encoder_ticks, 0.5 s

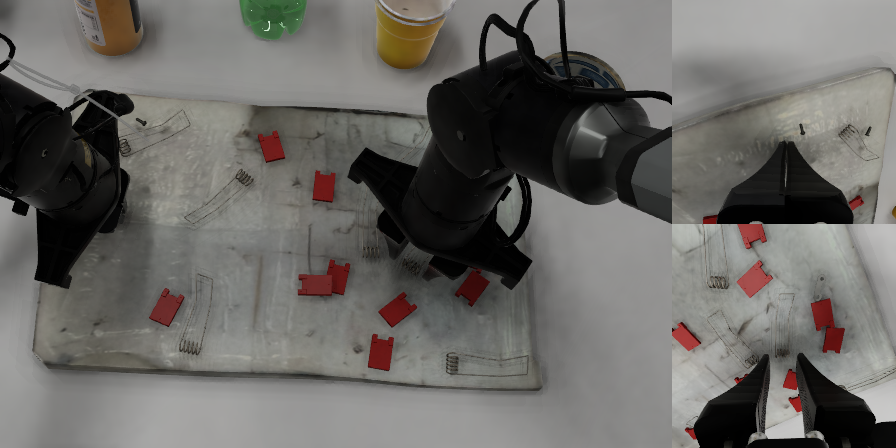R joints 31 113 -68 3 48 65, 305 -107 41, 4 7 -100, -58 -81 -8, 23. L joints -26 109 -57 4 26 -105, 343 142 27, 26 -12 -96, 93 -23 28, 0. Camera -3 4 710, 44 -6 -89, 0 -100 7
2406,3331,1276,2088,2593,2792,23,1747,3283,1395,2094,2341,856,0

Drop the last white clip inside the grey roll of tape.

2260,3312,1283,2099,2575,2726,19,1752,3299,1407,2089,2343,859,0
